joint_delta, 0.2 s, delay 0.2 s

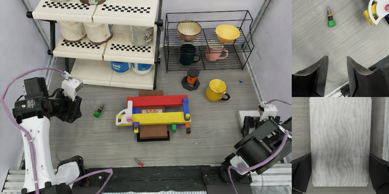R joints -60 76 27 -15 -37 -50, 197 -476 21, 71 -1 -71, -1 -100 1, 95. L joints 16 55 65 -69 31 42, 206 293 224, 55 -38 -74, -57 -82 0, 34. Camera -193 21 953, 53 0 -85, -2 -100 -1

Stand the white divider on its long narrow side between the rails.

R510435533421504507460 L500500500500500500519
